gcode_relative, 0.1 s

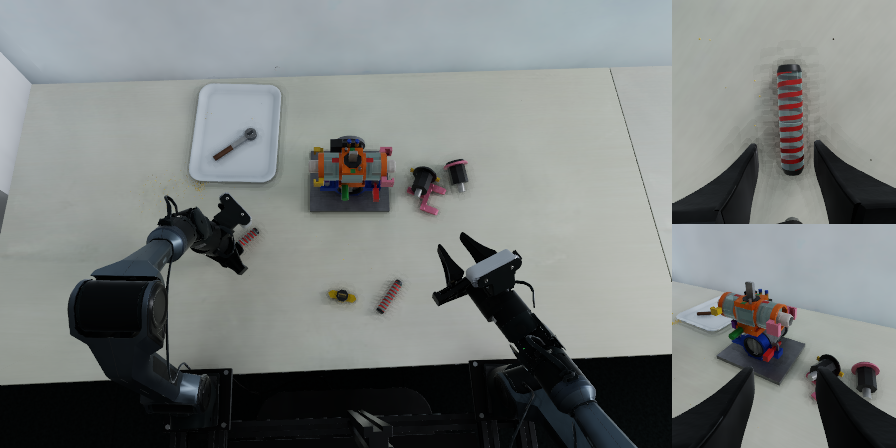R 231 -181 209, 88 41 -24, 43 -91 0, 41. L 299 247 23, 18 -20 -96, -75 -66 0, 44. Camera -5 42 993, 34 -2 -94, -3 -100 1

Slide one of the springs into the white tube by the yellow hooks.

T1 G91 G1 X0.0 Y0.0 Z0.0 A0.0 B0.0 C0.0 S42.2
T2 G91 G1 X-0.2 Y-0.2 Z-1.4 A0.0 B0.0 C0.0 S45.4
